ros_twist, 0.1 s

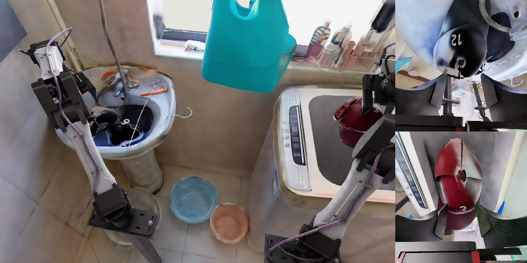R 400 -434 699, 33 -5 -94, -1 -100 5, 61. L 360 540 575, 15 -4 -99, 75 -64 14, 75. Camera -200 -7 1288, 58 12 -80, 19 -98 0

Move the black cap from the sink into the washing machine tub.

right_twist: {linear: {x: 0.000, y: 0.000, z: 0.000}, angular: {x: 0.00, y: 0.00, z: 0.00}}
right_gripper: {position: 0.021}
left_twist: {linear: {x: 0.000, y: 0.004, z: 0.005}, angular: {x: 0.02, y: -0.04, z: 0.01}}
left_gripper: {position: 0.076}
